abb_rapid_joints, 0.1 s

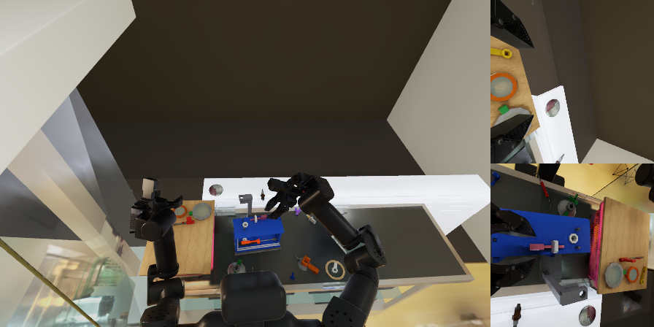R joints -72 -42 53 -96 -7 42 91, 503 -120 217, -5 50 -87, 99 11 0, 37. L joints -39 10 7 -111 -68 79 -94, 592 324 251, 79 -25 -56, -29 -96 2, 103. Camera -85 24 1179, 68 -4 -73, -3 -100 2
T_ROB_R: MoveAbsJ [-71.9,-42.3,53.3,-95.8,-7.1,42.1,91.2], vmax, fine, tool0;
T_ROB_R: g_MoveTo 36.6;
T_ROB_L: MoveAbsJ [-39.1,9.8,6.6,-111.2,-68.2,78.9,-94.1], vmax, fine, tool0;
T_ROB_L: g_MoveTo 103.0;

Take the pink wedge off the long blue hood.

T_ROB_R: MoveAbsJ [-73.5,-42.8,57.0,-95.6,-10.4,42.0,87.9], vmax, fine, tool0;
T_ROB_R: g_MoveTo 35.9;
